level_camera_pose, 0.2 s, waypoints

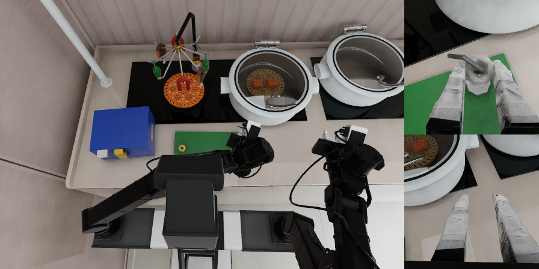R 380 603 242, 27 42 87, 96 -1 -29, 28. L 144 720 295, 21 54 81, 94 12 -33, 28. Camera 844, -1 93 37, 100 1 0
R595651310527542587596499471028 L536680324521554581594512467028

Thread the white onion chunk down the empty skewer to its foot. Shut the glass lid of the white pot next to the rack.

L536684324517550585590528466016
